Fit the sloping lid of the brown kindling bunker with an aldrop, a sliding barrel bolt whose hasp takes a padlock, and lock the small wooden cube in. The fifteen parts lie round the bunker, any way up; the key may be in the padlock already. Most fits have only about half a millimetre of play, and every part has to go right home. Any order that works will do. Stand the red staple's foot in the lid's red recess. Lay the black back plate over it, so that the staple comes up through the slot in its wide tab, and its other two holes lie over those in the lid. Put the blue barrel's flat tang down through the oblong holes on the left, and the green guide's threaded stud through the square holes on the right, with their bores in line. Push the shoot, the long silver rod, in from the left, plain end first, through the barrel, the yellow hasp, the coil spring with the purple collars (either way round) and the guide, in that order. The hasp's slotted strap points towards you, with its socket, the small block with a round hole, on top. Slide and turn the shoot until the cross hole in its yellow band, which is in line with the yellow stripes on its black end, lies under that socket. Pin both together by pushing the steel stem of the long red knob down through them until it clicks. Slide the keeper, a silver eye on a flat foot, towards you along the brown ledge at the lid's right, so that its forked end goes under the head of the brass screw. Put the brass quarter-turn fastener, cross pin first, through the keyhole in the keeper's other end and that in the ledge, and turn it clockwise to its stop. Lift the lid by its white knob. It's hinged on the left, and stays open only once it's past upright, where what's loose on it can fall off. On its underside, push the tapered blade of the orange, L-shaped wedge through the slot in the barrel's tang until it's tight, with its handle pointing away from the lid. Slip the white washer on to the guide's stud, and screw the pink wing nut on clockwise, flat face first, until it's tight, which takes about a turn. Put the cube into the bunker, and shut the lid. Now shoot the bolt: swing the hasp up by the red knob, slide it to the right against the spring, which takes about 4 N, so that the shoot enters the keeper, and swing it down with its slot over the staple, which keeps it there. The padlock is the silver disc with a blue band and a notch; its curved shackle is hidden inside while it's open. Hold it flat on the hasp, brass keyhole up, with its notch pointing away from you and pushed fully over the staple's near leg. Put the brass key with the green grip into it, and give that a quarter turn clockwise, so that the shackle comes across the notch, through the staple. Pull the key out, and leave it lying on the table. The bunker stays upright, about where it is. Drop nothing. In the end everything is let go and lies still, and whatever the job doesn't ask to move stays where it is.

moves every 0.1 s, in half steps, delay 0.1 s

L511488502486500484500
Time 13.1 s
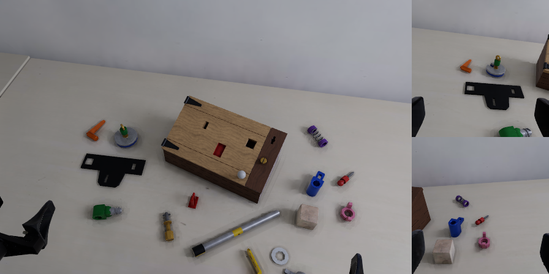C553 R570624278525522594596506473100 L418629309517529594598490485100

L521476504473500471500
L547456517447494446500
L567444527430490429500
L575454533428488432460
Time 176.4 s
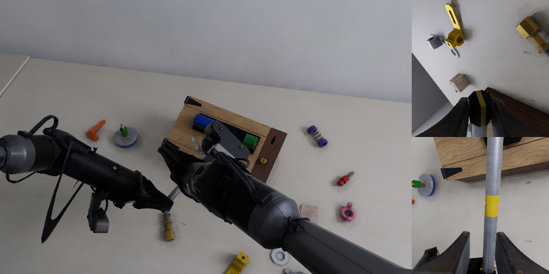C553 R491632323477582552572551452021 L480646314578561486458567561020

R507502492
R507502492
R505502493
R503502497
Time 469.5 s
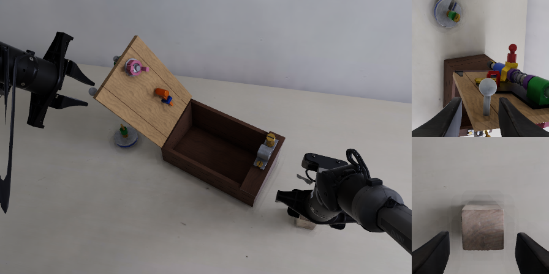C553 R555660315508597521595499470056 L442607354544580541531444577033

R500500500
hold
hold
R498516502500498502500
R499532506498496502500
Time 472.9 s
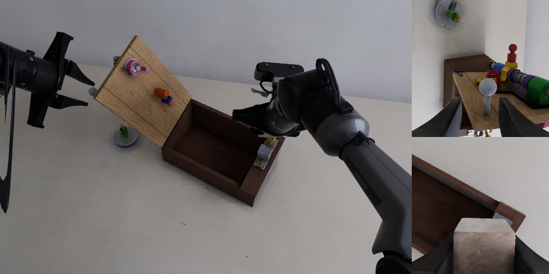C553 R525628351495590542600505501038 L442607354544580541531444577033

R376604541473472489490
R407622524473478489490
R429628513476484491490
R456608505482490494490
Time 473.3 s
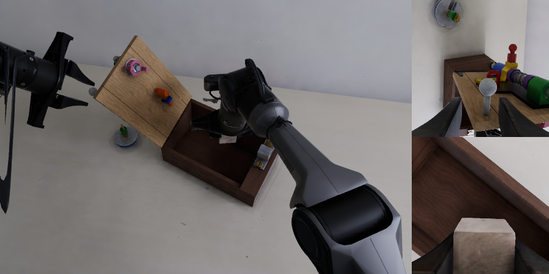C553 R509649357496596527599501513038 L442607354544580541531444577033

R470588502491494496490
R480558502
R483538506
R485526505
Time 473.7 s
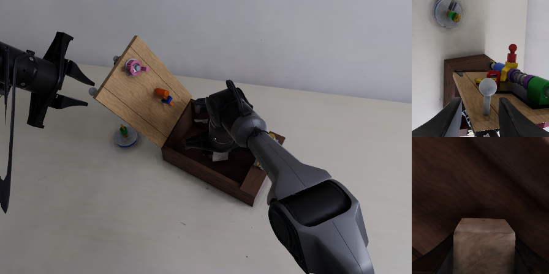C553 R507663357498598521599499515038 L442607354544580541531444577033

R486522503
R486510503
R488500501
R488494501
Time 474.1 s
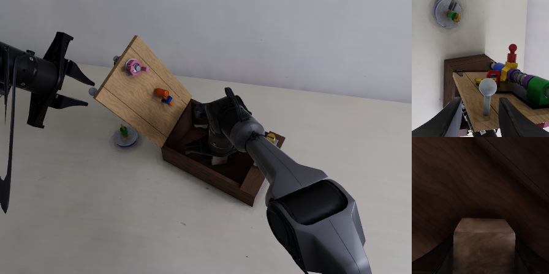C553 R507666357497598521599500515038 L442607354544580541531444577033

R488494501
R488494501
R488494501
R488494501
R492496502
R498496502
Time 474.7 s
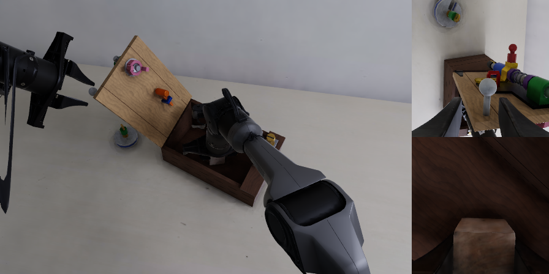C553 R505666357497597522599500516038 L442607354544580541531444577033

R503496503
R503496503
R502496502
R500496502
R500496502
hold
R500496502
R500498502500500502514 L490482492
R500498500500500500508 L480464482
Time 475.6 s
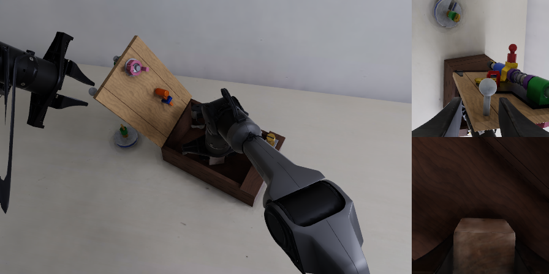C553 R506666357497597522599499516038 L442607354544580540531444577033

R500470498500500500506 L481472498500506500500
R499440494 L486486519502512500500
R519394502509502502500 L502508526502512500500
R535358511519504504500 L515528523500510500500
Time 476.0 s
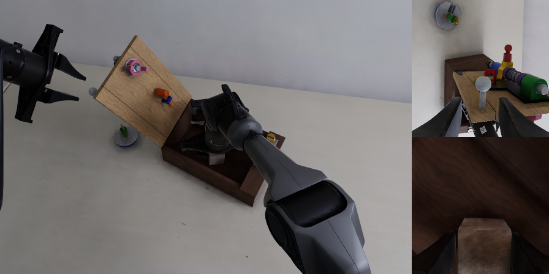C553 R506659357497597524599500516046 L439604355545580540534444575033

R556342521533506503500 L517524513498506500500
R575340527541508501500 L512514510
R594354529545512501500 L509510504
R605362531549512500500 L507508503
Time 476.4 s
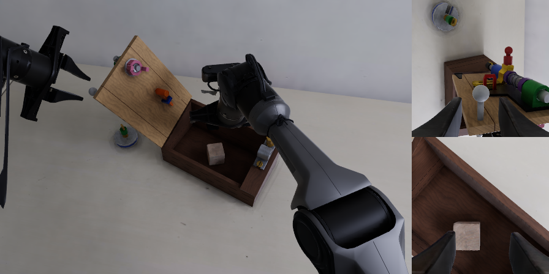C553 R514631361495589545599499512046 L440606357545580539535444575033

R616370528551514497500 L507506503
R622374525553514497500 L507508503
R629378518552514493500 L507506503
R631380511553514491500 L505504503
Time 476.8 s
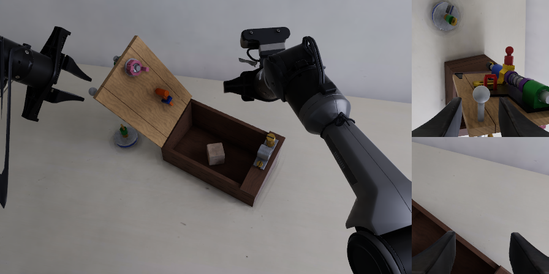C553 R533609366500573569600496504046 L441607357545580538535444575033

R633380500555512488500
R633382490554510486500
R630384476555508482500
R627384465557506480500
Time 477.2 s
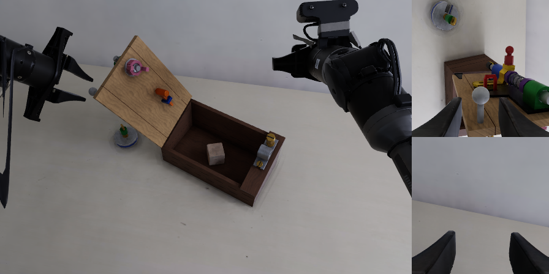C553 R555589365510548587599489495046 L441607357546580538535444575033

R619390444558502473500
R613394427559498469500
R587428408554488464500
R559460395549478461500
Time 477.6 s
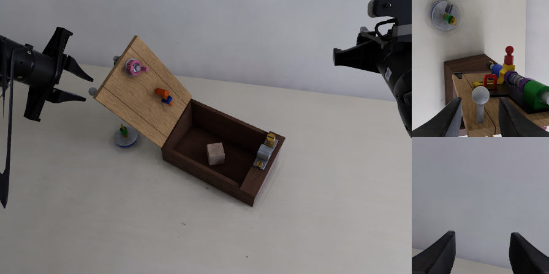C553 R575571354515515598596476489046 L441607357546580538535444575033

R514532401532466467500
R479588410516458472500
R452634427497454488500
R440652439488454501500
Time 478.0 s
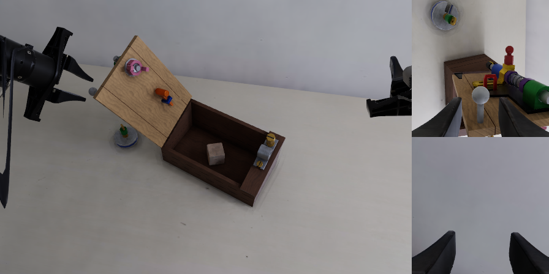C553 R575581339496502600592461504046 L441607357546580538535444575033

R433656447481458514500
R430658450474460524500
R430660452468464531500
R430656450466468534500
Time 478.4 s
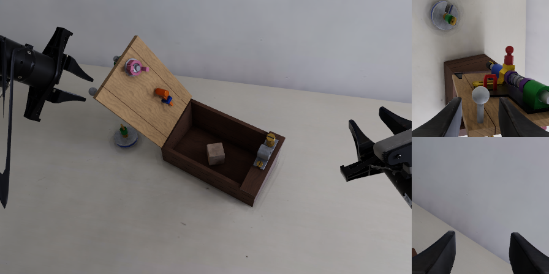C553 R564606330472512595591472530046 L441607357546580538535444575033

R435634453468472533500
R441612455470478531500
R456580465476484523500
R465560471482490520500
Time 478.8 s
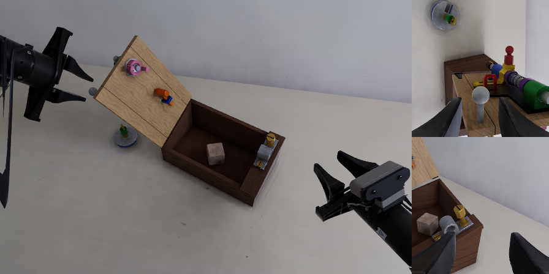C553 R554624323457522587589492546046 L441607357546580538535444575033

R479538480488494513500
R489522488494496509500
R494514493495498505500
R494510493497500505500
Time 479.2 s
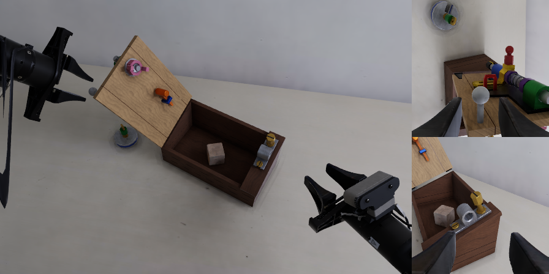C553 R552628321453523585587497549046 L441607357546580538535444575033

R499510494
R499510494
R499508496
R502504498
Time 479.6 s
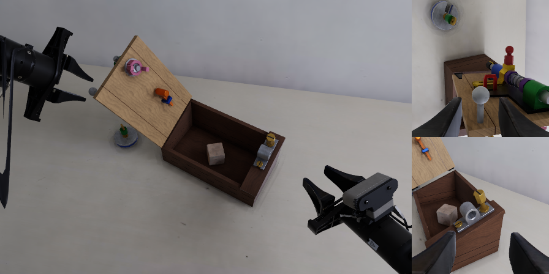C553 R551629321453524585587499549046 L441607357546580538535444575033

hold
hold
hold
hold
